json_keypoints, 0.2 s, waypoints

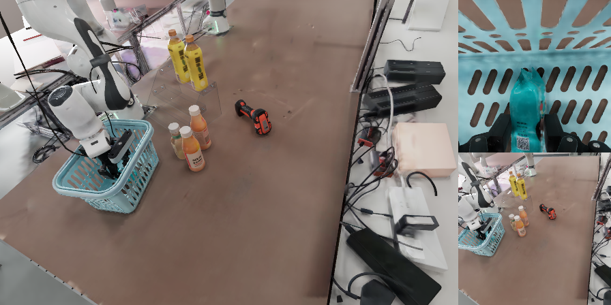R 243 -308 39, 6 1 -100, 17 -99 0, 36. Camera 874 -607 718, -33 57 -75, 92 38 -11
{"arm": {"points": [235.4, -309.6, 158.8, 238.3, -280.7, 39.1, 247.7, -335.5, 39.1]}}

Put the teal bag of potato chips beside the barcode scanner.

{"arm": {"points": [235.1, -309.6, 172.0, 238.7, -280.3, 52.5, 248.0, -334.9, 52.2]}}
